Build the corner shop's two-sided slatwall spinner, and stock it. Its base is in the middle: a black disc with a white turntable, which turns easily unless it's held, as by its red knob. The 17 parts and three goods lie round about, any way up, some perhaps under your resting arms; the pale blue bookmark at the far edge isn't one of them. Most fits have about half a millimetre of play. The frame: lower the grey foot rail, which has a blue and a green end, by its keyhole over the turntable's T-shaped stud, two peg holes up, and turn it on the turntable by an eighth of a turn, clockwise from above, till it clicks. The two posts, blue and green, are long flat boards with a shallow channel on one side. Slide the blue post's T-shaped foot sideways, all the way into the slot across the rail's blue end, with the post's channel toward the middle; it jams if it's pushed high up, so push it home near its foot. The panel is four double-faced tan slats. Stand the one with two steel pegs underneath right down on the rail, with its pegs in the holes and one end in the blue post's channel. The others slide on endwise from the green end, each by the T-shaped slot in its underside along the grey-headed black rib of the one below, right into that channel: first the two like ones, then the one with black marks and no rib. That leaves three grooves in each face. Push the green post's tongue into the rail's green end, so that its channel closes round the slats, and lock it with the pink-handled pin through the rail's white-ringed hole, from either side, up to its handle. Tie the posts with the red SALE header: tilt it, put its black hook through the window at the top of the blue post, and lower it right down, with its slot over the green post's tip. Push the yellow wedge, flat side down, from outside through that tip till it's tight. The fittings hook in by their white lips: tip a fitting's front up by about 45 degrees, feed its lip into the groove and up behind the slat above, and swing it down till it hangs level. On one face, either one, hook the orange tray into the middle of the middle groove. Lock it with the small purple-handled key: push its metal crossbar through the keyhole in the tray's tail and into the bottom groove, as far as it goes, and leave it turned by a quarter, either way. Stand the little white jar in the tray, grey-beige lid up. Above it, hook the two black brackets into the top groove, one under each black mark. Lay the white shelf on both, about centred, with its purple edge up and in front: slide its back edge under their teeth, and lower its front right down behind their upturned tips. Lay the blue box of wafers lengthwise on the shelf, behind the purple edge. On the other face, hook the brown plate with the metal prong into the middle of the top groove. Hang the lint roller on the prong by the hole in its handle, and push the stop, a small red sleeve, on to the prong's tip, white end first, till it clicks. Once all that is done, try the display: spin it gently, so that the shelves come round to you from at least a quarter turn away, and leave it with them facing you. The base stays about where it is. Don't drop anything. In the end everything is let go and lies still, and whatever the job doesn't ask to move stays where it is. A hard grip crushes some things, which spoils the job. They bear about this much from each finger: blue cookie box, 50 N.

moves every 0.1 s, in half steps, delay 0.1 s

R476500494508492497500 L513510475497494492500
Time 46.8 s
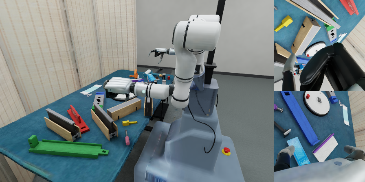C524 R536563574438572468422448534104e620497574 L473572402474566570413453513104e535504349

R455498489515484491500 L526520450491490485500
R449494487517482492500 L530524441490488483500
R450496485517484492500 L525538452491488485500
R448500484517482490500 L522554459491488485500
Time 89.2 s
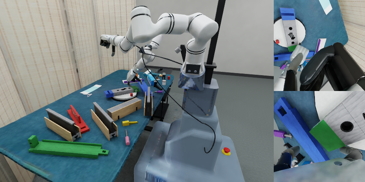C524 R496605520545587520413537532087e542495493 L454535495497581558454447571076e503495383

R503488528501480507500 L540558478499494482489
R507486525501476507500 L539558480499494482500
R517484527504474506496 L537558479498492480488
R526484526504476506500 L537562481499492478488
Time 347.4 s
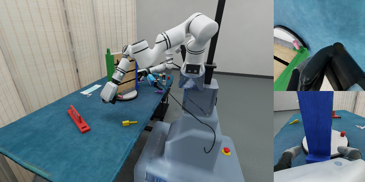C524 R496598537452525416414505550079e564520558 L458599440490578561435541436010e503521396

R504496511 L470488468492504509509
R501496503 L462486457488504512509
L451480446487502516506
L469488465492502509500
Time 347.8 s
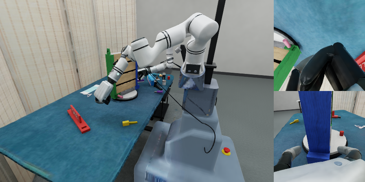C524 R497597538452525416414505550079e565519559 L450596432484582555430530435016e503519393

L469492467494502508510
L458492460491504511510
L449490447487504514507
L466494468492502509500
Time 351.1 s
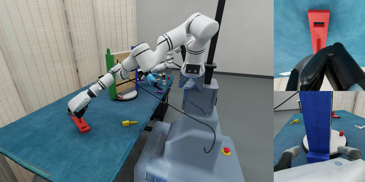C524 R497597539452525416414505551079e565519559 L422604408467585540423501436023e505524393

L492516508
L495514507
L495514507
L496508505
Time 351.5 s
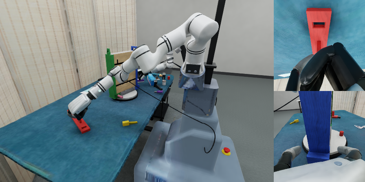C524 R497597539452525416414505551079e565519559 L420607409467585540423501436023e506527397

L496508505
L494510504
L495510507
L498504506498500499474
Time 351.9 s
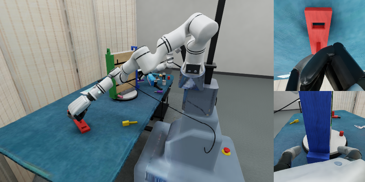C524 R497597539452525416414505551079e565519559 L419609410467585540423501436023e506528400

L499500502498500499474
hold
hold
hold
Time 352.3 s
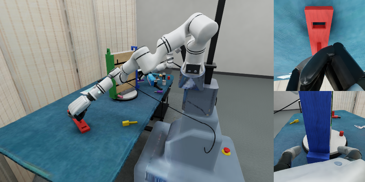C524 R497597539452525416414505551079e565519559 L419610411468586540423501436009e506528401

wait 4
L501478498
L501456498
L494440493
L495440491
L495464496
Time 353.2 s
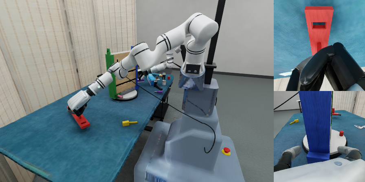C524 R497597539452525416414505551079e565519559 L420602411468586540423501436009e504524397

L496486494
L500498496
L498496495
L496496494
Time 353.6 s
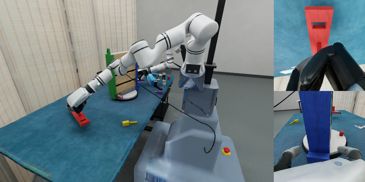C524 R497597539452525416414505551079e565519559 L420599411468586540423501436009e504522396

L496496494
L497498497
hold
hold
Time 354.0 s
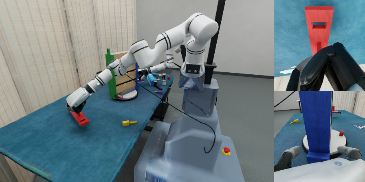C524 R497597539452525416414505551079e565519559 L419599410468586540423501436009e503521395

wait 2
L506456516499510502496
L513414530497518501496
L513394532497520501496
L515398530497520501496
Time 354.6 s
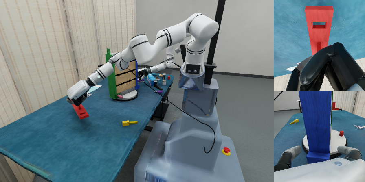C524 R497597539452525416414505551079e565519559 L421587415471586542418500443009e503515390

L516398533497520501496
L517398536497520501496
L518398540497520501496
L516398544497520501496
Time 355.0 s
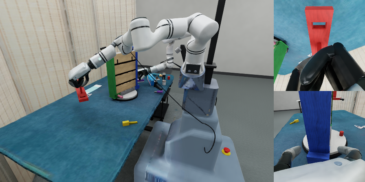C524 R497597539452525416414505551079e565519559 L425567422477587543410499456009e502501384

L517398547497522501496
L519398547499522502496
L520400550499522502496
L519402552497522501496
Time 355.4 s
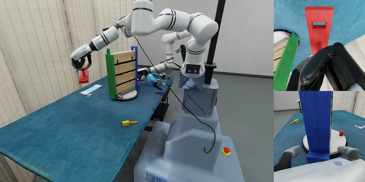C524 R497597539452525416414505551079e565519559 L428546430484588544405498470009e504488383

L521404557499524502496
L522404560499526502496
L525408563497528503496
L526410566498528504496
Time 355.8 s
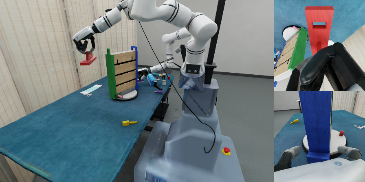C524 R497597539452525416414505551080e565519559 L433527441492590544401497488009e506477384

L530416572499530502496
L531420574497532501496
L532438573497532501496
L528454566500528500496
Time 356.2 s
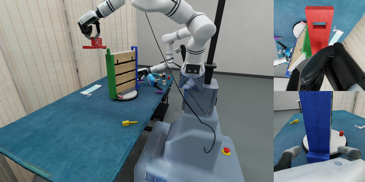C524 R497597539452525416414505551080e565519559 L439511455500591542401496510009e508470387

L524468552500524500496
L526476557500526500496
L531482564496532500496
L526488550498524499496
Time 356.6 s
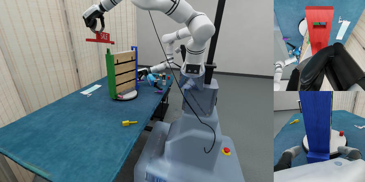C524 R497597539452525416414505551080e565519559 L444505466508592538405496530009e508469390

L526500550500524500496
L530510557496532500496
L525508548499524497496
L522514544501522498496
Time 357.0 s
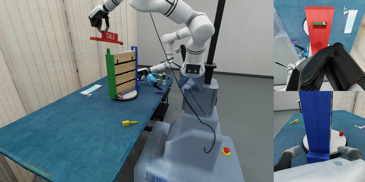C524 R497597539452525416414505551080e565519559 L449505476514593534412496547009e506470393

L526524546497528501496
L526522542498522499496
L518520529498514499496
L517522527498512499496
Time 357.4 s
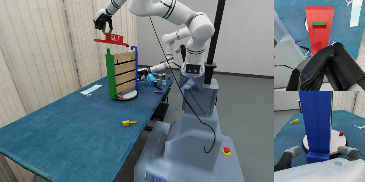C524 R497597539452525416414505551080e565519559 L453508483519594530420497560009e504473395

L519524528501512498496
L516520522500510500496
L511516516
L509514510
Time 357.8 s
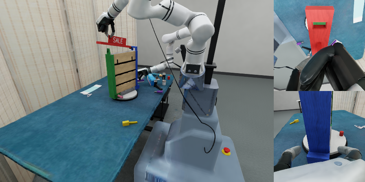C524 R497597539452525416414505551080e565519559 L456512487521594528424497565009e503476396

L510514511
L512512512
L512512512
L510512513
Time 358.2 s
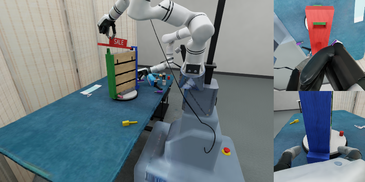C524 R497597539452525416414505551080e565519559 L457514489521594528424497565009e503476396

L507510509
L507504505
L505502504
L503502503
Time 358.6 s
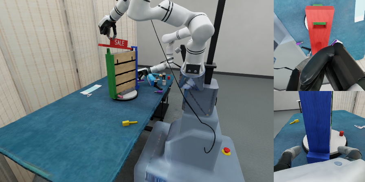C524 R497597539452525416414505551080e565519559 L458515490521594528424497565009e502477397

L503502503
L503502503
L504502502
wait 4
L504502502
L507502505
L505500504
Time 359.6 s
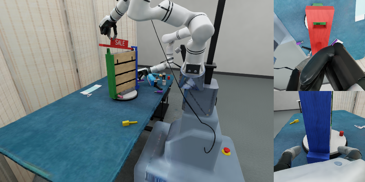C524 R497597539452525416414505551080e565519559 L459516490521594528425497566009e502477397

L502500501
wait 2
L499502497
L499502497
L502502501
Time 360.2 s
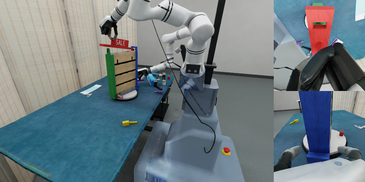C524 R497597539452525416414505551080e565519559 L459516491521594528425497566009e502477398

L505502504
L508502508
L509502510
L509502510
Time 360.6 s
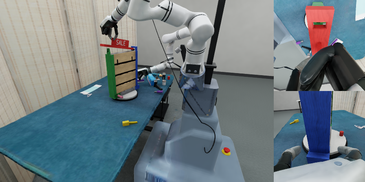C524 R497597539452525416414505551080e565519559 L460516492521594528425497566009e502477398

L509502510
L506500507
hold
hold
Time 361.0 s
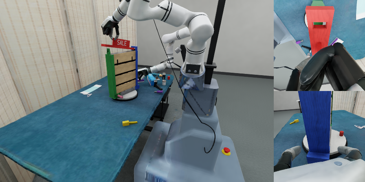C524 R497597539452525416414505551080e565519559 L461516493521594528425497566009e502477400

hold
L506500507
L512500512
L513500514
L512500512
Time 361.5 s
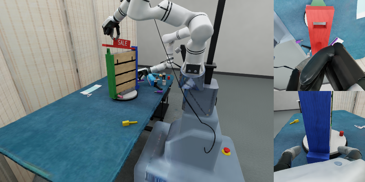C524 R497597539452525416414505551080e565519559 L463516495521594528424497566009e502476401

L510500511
L504502506
L501506503
L497506497503500499495
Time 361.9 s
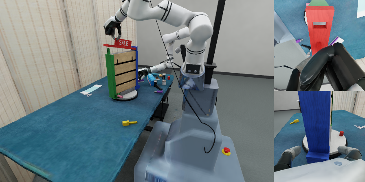C524 R497597539452525416414505551080e565519559 L464517496521594528425498566009e502476402

L494504493
L495500496
hold
L497496501
